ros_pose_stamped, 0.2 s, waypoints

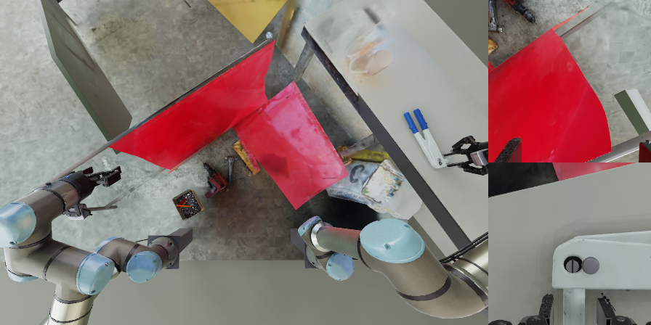R 420 -780 826, 0 1 -100, 95 32 0, 36. L 373 460 880, 48 0 -88, -1 100 -1, 88. Camera 290 11 1568, 15 -2 -99, 0 -100 2
right_pose: {position: {x: 0.4201, y: -0.7798, z: 0.8259}, orientation: {x: -0.582, y: -0.813, z: -0.003, w: 0.003}}
right_gripper: {position: 0.0362}
left_pose: {position: {x: 0.3730, y: 0.4597, z: 0.8801}, orientation: {x: -0.005, y: 0.968, z: -0.003, w: 0.249}}
left_gripper: {position: 0.0876}

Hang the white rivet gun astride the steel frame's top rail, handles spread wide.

right_pose: {position: {x: 0.4201, y: -0.7797, z: 0.8225}, orientation: {x: -0.582, y: -0.813, z: -0.002, w: 0.003}}
right_gripper: {position: 0.0357}
